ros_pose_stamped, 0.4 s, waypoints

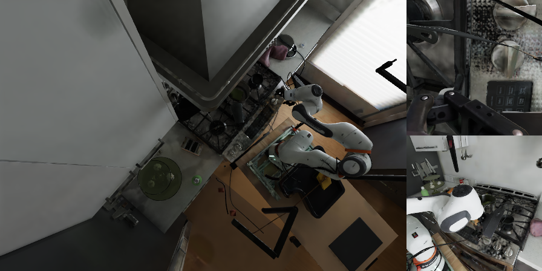R 311 -192 117, 33 8 -94, -92 -20 -34, 88. Camera 247 560 1503, 14 -11 -98, -62 -78 0
pose: {position: {x: 0.3110, y: -0.1925, z: 0.1171}, orientation: {x: -0.769, y: 0.616, z: -0.106, w: 0.134}}
gripper: {position: 0.0875}

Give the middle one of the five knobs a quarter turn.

finished: true
